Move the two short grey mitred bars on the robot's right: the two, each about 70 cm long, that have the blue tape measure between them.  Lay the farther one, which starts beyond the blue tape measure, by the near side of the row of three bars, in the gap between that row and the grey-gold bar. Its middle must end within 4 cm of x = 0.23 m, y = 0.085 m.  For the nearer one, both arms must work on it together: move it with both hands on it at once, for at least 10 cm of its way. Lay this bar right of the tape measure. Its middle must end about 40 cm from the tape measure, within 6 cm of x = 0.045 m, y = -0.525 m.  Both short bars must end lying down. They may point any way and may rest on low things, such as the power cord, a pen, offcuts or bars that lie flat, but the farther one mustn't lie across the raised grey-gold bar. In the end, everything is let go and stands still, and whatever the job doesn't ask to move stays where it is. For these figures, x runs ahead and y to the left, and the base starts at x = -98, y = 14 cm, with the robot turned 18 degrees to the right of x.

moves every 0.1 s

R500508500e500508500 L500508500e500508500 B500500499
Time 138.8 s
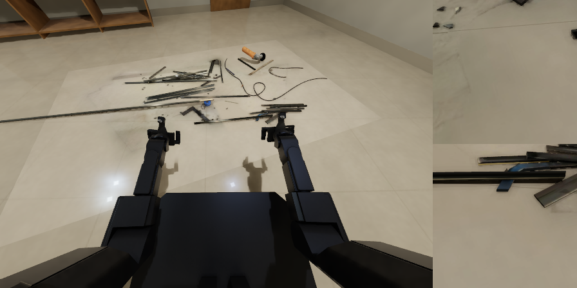C560 R578628351511553584599484497099e583605233 L437632347487556582599515505099e435605230

R502514500e501514500 L500514501e500514501
R501521500e501521500 L500521501e500521501
R501527500e501526500 L500527500e500526500
R501531500e501530500 L500531500e500531500
R501534500e501534500 L500535500e500535500
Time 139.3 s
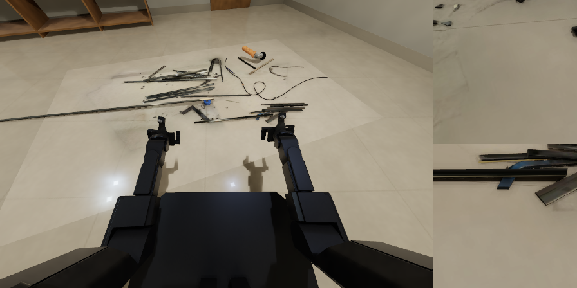C560 R578628351511552585599484497099e583604233 L437632347487556582599515505099e435605230

R501532499e501532500 L500533499e500532500
R501530499e501530500 L500529499e500530500
R500525500e501528500 L500524500e500528500
R501523500e501526500 L500522500e500526500
R501522500e501524500 L500520501e500524500
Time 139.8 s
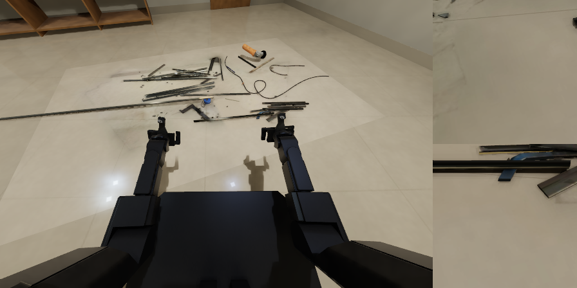C560 R578629351511553584599484497099e583604233 L437633347487557581599515505099e435605230

R501519500e501522500 L500519501e500522500
R501517500e501520500 L500518500e500520500
R501515500e501518500 L500516500e500518500
R501514500e501516500 L500514500e500516500
R500512500e501514500 L500512501e500514500
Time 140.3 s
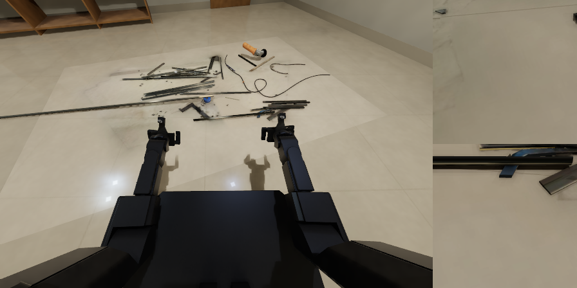C560 R578628351511553584599484497099e583604233 L437633347487557581599515505099e435605230

R500511500e500512500 L500510501e500512500
R500510500e500510500 L500509500e500510500
R501508500e500508500 L500507500e500508500
R501507500e501507500 L500506500e500507500
R500506499e501507500 L500506500e500507500
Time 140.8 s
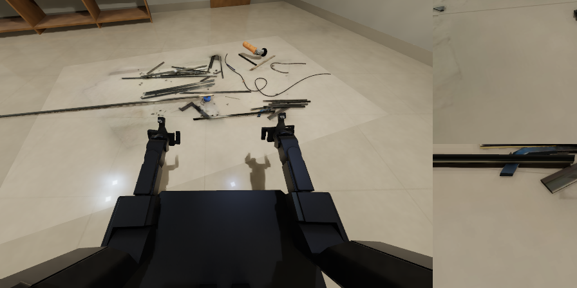C560 R578628351511553584599484497099e583604233 L437633347487556582599515505099e435605230

R500507500e501507500 L500506500e500507500
R501507499e501507500 L500506500e500507500
R501506499e501507500 L500506500e500507500
R501506500e501506500 L500505500e500506500
R501505500e501505500 L500504500e500505500
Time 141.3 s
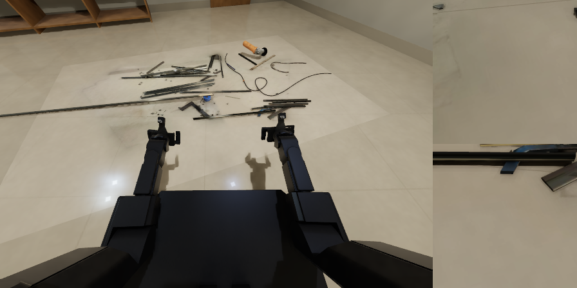C560 R578628351511553584599484497099e583604233 L437633347487556582599515505099e435605230

R501504500e501504500 L500503500e500504500
R501503500e501504500 L500503500e500504500
R501503500e501504500 L500503500e500504500
R501503500 L500503500
R500503499 L500503500
R500503500 L500503500
R500503500
R500503500
hold
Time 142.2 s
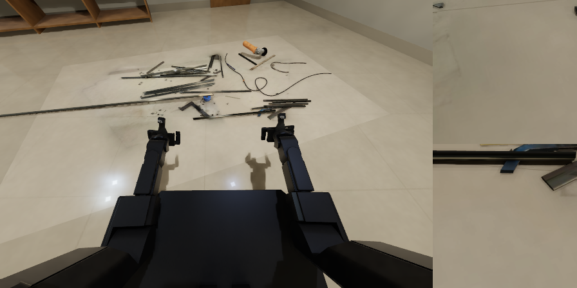C560 R578628351511553584599484497099e583604234 L437633347487557581599515505099e435605230

B505500500
B510501500
B515502500
B518502500
B519503500
B520503500
